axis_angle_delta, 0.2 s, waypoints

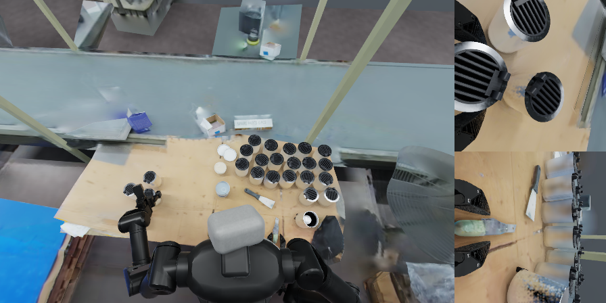R 136 -242 15, 89 -19 -40, -22 -98 -1, 42. L 401 499 -7, 58 20 -79, 32 -95 0, 86. Camera 29 7 1345, 43 0 -90, -3 -100 -2

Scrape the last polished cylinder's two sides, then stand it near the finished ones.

right gripper: 5.5
left position: -0.3 -0.1 -0.1; rotation: -0.01 1.00 0.03 0.4; gripper: 9.2
